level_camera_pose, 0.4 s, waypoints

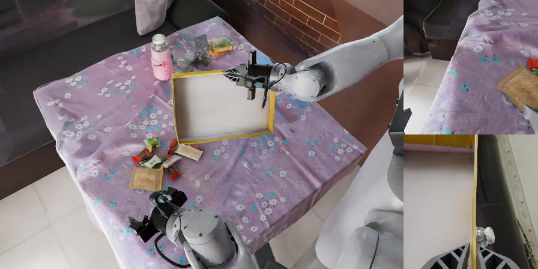R 81 679 733, -85 28 44, -7 -90 43, 3. L -130 776 344, -65 57 51, 64 3 77, 83. Camera 959, 1 80 59, 100 -2 0
R520670433415528544493410543003 L468694336435557551564503577083

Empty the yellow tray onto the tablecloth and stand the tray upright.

R532680450427547550509434575000
